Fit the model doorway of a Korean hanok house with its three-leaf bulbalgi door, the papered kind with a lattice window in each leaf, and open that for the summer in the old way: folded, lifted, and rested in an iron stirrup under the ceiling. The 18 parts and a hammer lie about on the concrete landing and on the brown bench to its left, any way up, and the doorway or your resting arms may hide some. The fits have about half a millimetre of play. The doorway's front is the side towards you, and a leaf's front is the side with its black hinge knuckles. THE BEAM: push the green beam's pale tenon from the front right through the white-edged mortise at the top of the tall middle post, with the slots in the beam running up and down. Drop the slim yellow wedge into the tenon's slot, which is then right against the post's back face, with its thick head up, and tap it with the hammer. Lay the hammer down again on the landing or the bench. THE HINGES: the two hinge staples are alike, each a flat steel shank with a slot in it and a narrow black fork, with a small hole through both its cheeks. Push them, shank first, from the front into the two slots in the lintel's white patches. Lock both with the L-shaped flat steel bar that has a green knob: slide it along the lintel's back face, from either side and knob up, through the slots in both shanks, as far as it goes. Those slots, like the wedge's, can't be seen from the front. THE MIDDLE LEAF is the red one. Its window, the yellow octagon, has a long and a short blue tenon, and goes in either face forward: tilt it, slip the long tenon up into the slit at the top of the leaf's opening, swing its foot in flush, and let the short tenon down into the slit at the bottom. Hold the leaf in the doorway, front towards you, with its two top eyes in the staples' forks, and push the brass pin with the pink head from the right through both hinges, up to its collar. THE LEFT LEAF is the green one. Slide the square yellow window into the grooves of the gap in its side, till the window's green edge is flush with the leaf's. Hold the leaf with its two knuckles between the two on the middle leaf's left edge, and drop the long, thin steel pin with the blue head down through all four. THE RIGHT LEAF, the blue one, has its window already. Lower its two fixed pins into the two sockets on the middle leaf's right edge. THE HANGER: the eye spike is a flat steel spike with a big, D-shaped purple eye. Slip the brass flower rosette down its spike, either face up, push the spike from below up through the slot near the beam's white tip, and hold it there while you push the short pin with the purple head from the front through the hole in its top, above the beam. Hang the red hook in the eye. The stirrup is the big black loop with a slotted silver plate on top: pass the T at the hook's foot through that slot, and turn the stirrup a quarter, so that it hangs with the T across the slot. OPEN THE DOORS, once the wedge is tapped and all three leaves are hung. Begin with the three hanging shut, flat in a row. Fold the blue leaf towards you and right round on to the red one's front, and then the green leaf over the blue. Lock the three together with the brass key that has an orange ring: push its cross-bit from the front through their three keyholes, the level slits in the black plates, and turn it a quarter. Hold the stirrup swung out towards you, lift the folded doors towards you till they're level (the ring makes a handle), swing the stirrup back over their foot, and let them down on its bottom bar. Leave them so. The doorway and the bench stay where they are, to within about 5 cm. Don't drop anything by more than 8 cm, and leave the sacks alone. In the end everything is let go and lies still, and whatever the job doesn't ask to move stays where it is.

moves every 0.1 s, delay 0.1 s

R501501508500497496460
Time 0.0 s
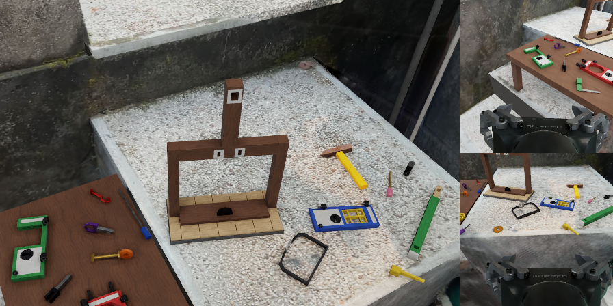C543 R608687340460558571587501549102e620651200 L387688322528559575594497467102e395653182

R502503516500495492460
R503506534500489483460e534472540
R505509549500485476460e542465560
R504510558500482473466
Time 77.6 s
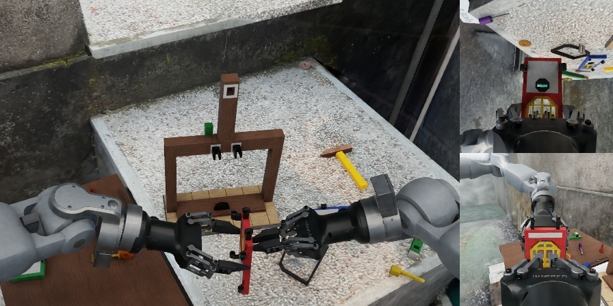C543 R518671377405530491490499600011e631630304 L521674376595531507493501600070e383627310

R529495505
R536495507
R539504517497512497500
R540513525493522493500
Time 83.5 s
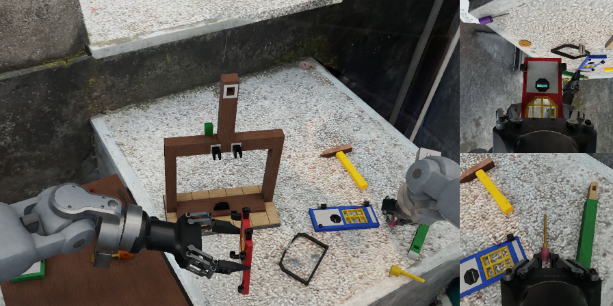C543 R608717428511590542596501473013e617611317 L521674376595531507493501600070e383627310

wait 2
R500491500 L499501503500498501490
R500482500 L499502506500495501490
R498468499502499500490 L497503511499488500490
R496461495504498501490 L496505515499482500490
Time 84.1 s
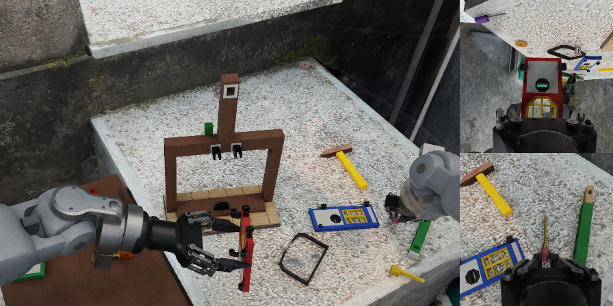C543 R608712428511590542596500473013e618609315 L521674379594531513486501599070e383627309

R488456490508493503490 L497507515499480501490
R480454486511489505490 L498507513498480501490
R462457490513482507490 L498506514498480501490e501496501
R448459497514476508490e516496472 L498505514499480501490e505495506
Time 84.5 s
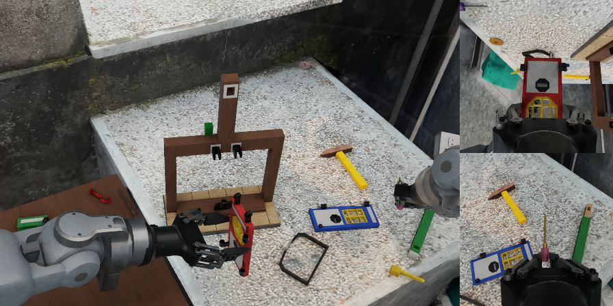C543 R603695425502584554599507486013e626606303 L518677389585533541456502590070e381628307

R444464499517472508490e514501476 L500505513499481501490
R449467500521470506490 L500506513499481500490
R455476498519468501490 L500505515499481500490
R458478499517467495490 L500505514499481501490
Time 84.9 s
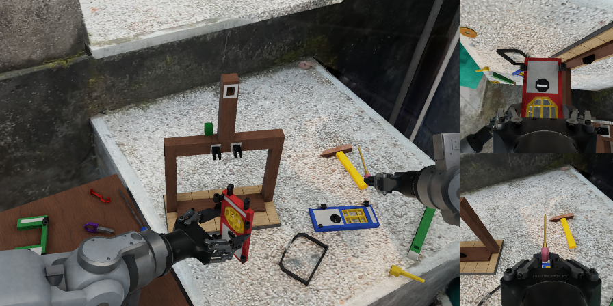C543 R581680427469565569594511532013e632607293 L516680397568535565430503572070e385628311

R463478501516468490490 L499504516499480501490e528496526
R467479502515468486490 L499505517499480500490e533495529
R468480502513468483490 L498505519500479501490
R470480504512470481490 L495506522499477501490
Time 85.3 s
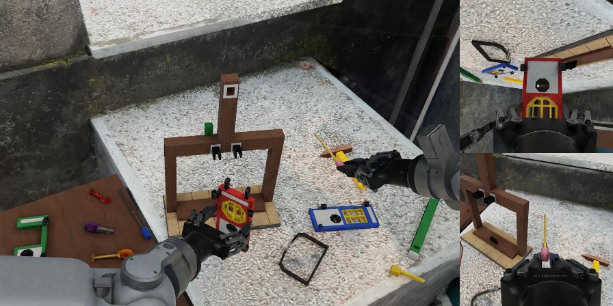C543 R566670428446558561566485573013e628605297 L515682404545537582412503547070e398628322

R470481505512472481490 L496506524499475501490
R469482505511472480490 L495505528500472501490e564497530
R468488506509474481490 L495506527499473501490e567493526
R466491510509477483490 L493503528500474501490
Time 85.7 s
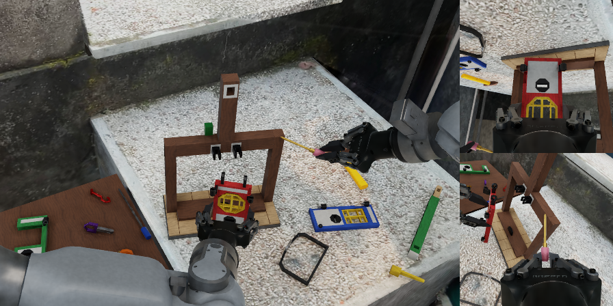C543 R553663429441567545522460589013e617596308 L513686413511540591401502511070e420629333

R472506510507480485490 L491501525500478501490
R477516511506482487490e470506528 L494502519500484501490e541494506
R485517509503487491490e479509521 L494500513501490500490e526488503
R488511506502492495490 L496496508502495501490
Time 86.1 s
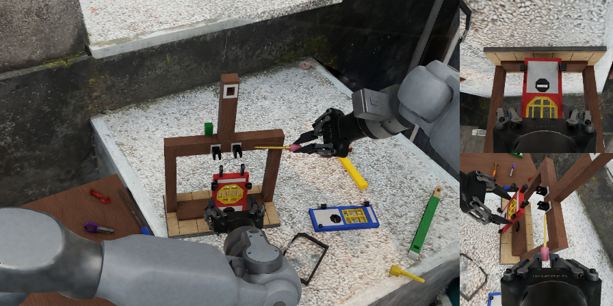C543 R543666434445576535487451586013e604594319 L512688420486541590401501484070e440628337

R495504504502496498490 L496498504
R497501501 L499499502
L498499501
hold
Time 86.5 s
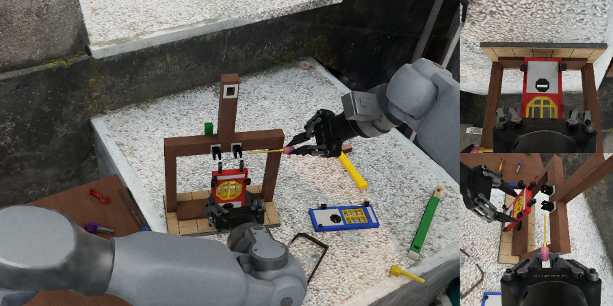C543 R541668435445577533481450585013e601596322 L511688422483540590402501481070e443627337

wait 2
L499500503
L499501504500500499490
L499501504
L498502504e502492499
L498502505e503491499
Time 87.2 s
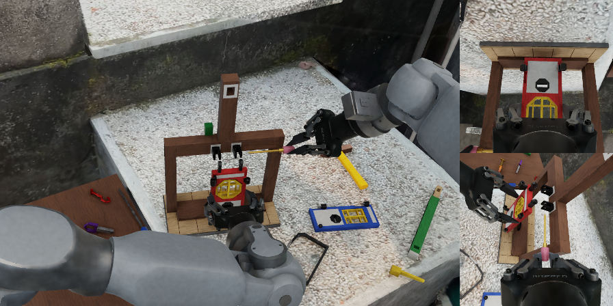C543 R541668435445577533481450585013e601596322 L510688423483540590402501481070e443627337

L499499505
L500500505
L500499505
L499500505
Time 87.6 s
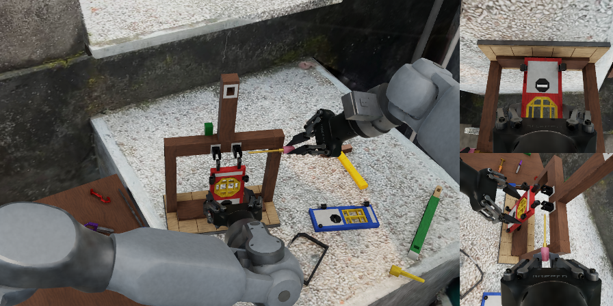C543 R541668435445577533481450585013e601596322 L510688425483540590402502481070e443625337

L499500504
L499500504
L499501505e501495500
L498501506e501495500
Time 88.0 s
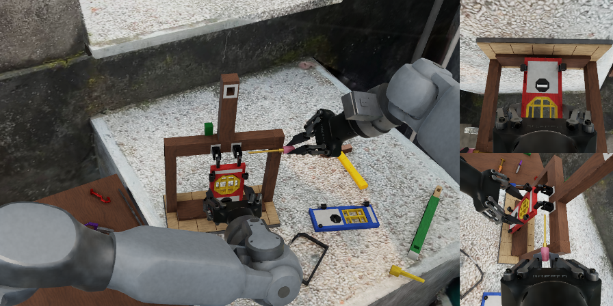C543 R541668435445577533481450585013e601596322 L510688426483540590402501481070e444625337

L499498505
L499498504
L499499505
L499499506
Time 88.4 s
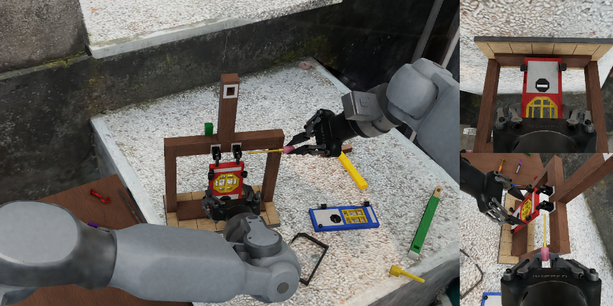C543 R541668435445577533481450585013e601596322 L509688428483540590402502481070e444624337

L499500504
L500501502
hold
hold
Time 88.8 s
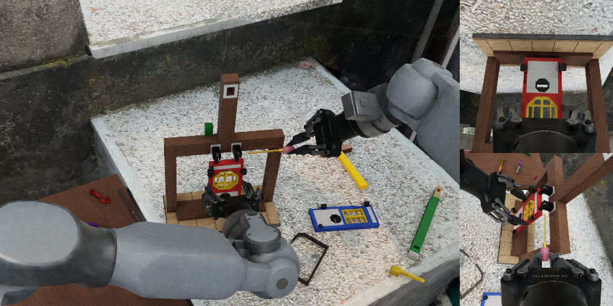C543 R540668435445577533481450585013e601596323 L509688429483540590402502481070e444624337

hold
R498500501
R496501501500498501490
R495501502
R497501502500499501490
R495500500
R495500499
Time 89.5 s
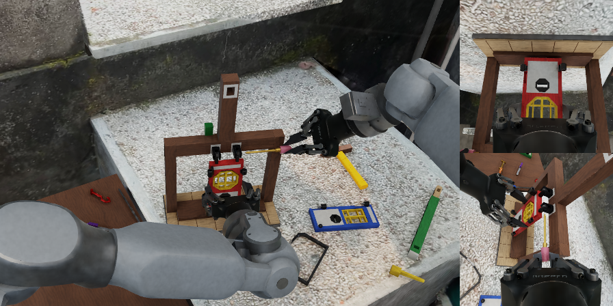C543 R539668435443576532480450584013e600597324 L509688429483540590402501481070e444624337

R494500498
R494500498
R494499499
R494498499
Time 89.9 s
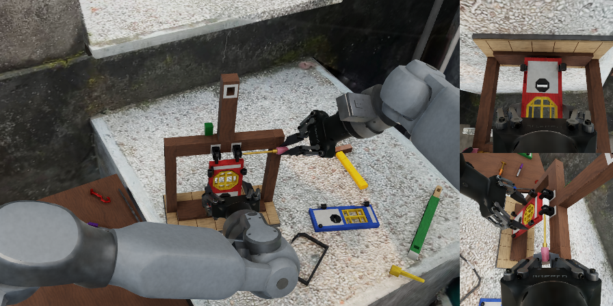C543 R537669435443576532480450584013e600597324 L509688429483540590402501481070e444624337

R493498498
R494498498
R494499498
R494499498
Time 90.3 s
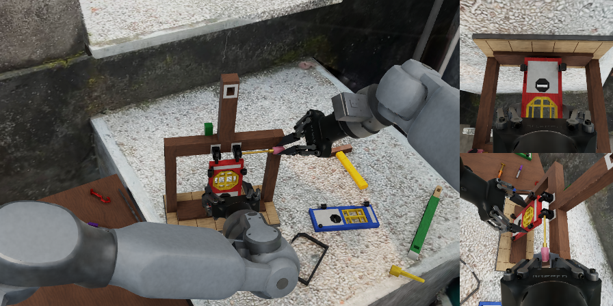C543 R535669435443576532480450584013e599596324 L509688429483540590402501481070e444624337

R493499498
R493499498
R493499498
R494499498
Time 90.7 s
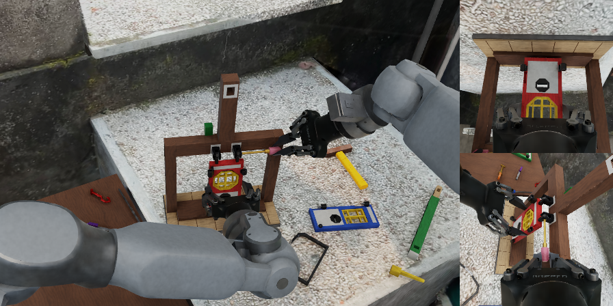C543 R533669434443576532480450584013e599596324 L509688429483540590402501481070e444624337

R494499498
R494499498
R494499498
R493499498
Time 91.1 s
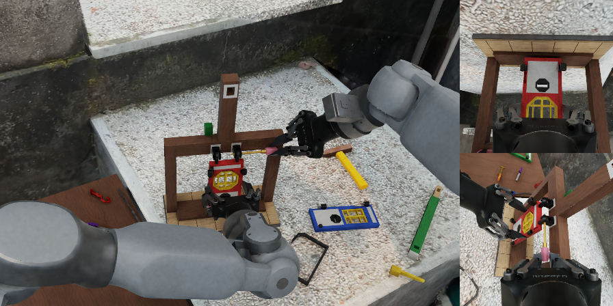C543 R531669434443576532480450584013e598595324 L509688429483540590402501481070e444624337

R493499498
R493499498
R494499498
R494499498
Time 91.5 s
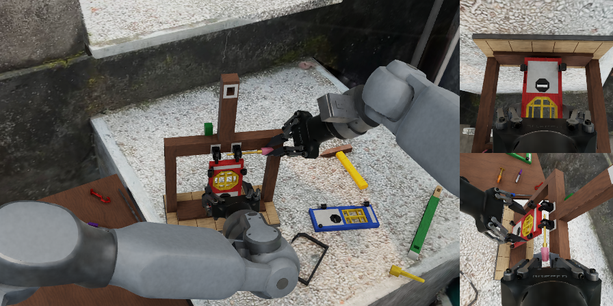C543 R529669434443576532480450584013e598595324 L509688429483540590402501481070e444624337

R494499498
R494499498
R493499498
R493499498
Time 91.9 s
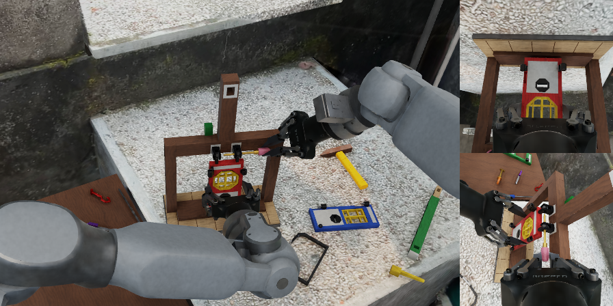C543 R528669433443576532480450584013e597595324 L509688429483540590402501481070e444624337

R493499498
R494499498
R494499498
R494499498
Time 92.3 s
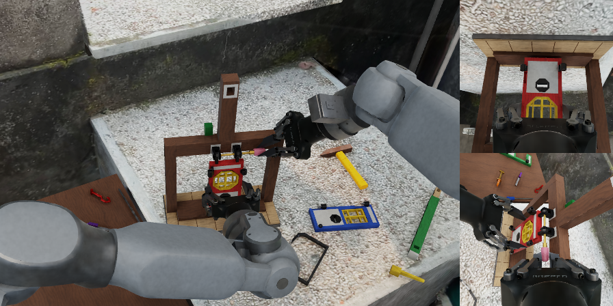C543 R526669433443576532480450584013e597594324 L509688429483540590402501481070e444624337

R494499498
R493499498
R493499498
R493499498
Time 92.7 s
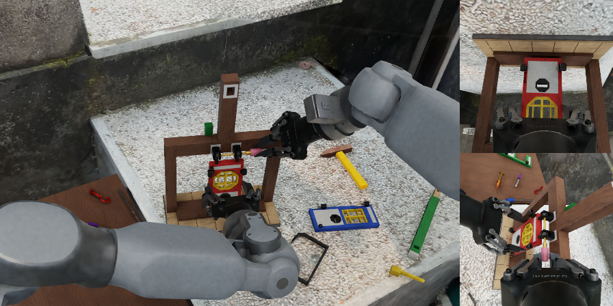C543 R524669432443576532480450584013e596594324 L509688429483540590402501481070e444624337

R494499498
R494499498
R496499498
R497499498
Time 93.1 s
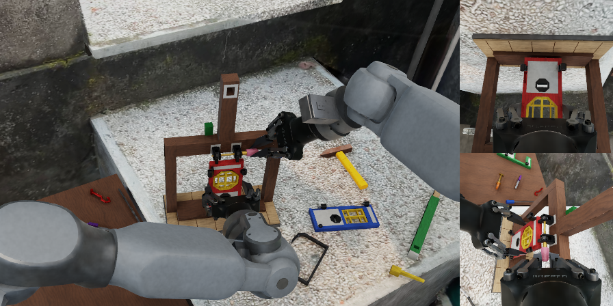C543 R522669432443576532480450584013e596594325 L509688429483540590402501481070e444624337

R498499499
R499499499
R499499499
R499499499
R499499499
R499499499
R499499499
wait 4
R500500500
hold
hold
hold
R500500500500500500514 L500500500499500500514
R500500500500500500513 L500500500499500500513
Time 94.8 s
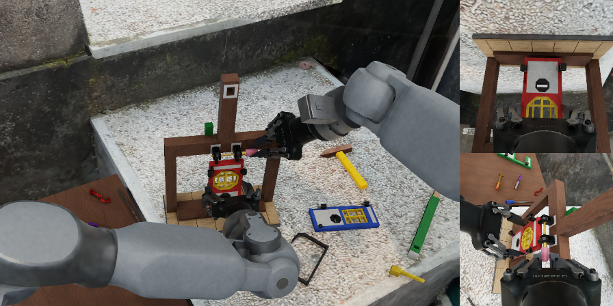C543 R522668432443576532480450584014e596593325 L509688429483540590402501481070e444624337

R500500500500500500511 L500499500500500500511
R502502501
R502502501
R502502501
